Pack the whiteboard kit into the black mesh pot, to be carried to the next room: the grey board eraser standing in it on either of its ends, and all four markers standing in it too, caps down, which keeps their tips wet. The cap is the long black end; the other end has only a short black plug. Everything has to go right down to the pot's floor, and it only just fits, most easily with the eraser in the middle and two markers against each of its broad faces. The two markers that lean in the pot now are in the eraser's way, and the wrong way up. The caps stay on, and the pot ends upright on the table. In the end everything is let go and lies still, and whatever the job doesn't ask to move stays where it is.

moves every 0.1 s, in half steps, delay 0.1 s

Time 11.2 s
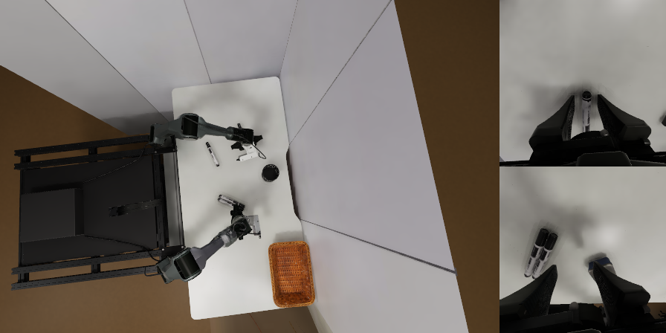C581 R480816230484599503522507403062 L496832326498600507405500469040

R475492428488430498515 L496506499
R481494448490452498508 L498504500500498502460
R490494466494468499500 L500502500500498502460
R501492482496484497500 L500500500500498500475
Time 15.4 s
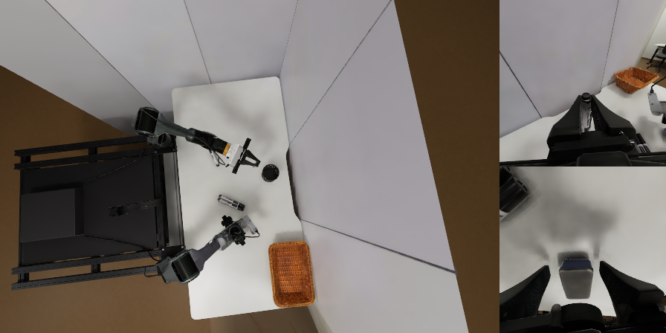C581 R475825218487599492560501420081 L515769292589518459458502409016

R499518496 L600492474493520484490
R497514495 L564528483495514493490
R497512495 L540550491496508497490
R497510495 L525574497
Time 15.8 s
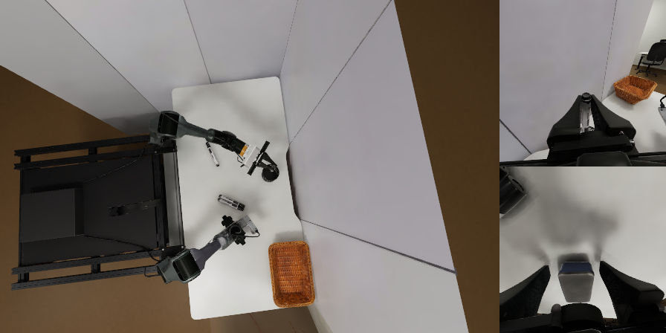C581 R475826218487599492560501420081 L529769288586508449449502414016

R497510495 L520590502
R497510495500500502460 L521596506
R499508496500500502460 L523598508
R499504496500500502460 L521584510
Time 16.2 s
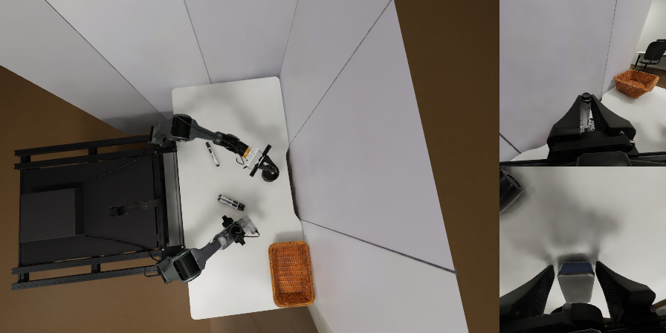C581 R475827217487599491560501420062 L532784287584509447447501415016

R498502498500500502460 L519568510
R500484500500500500460 L517540509
R502466502502500498460 L515522509
R508438522513498486490 L513510508
